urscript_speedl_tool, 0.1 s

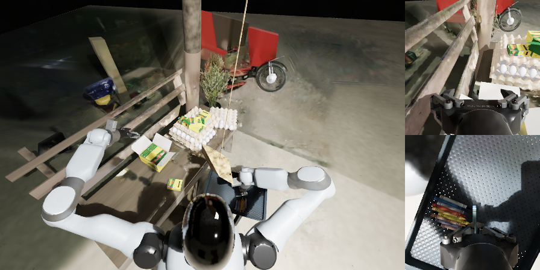R 304 1144 483, 10 100 1, -12 0 99, 7. L -425 813 780, 31 60 74, 92 0 -38, 102. Camera 1113, 2 73 68, 100 -2 0

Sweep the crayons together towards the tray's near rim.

speedl(in_tool([-0.005, 0.029, 0.029, 0.03, 0.10, 0.94]), a=5) # right
rq_move(249) # right
speedl(in_tool([0.000, 0.000, 0.000, 0.00, 0.00, 0.00]), a=5) # left
rq_move(0) # left
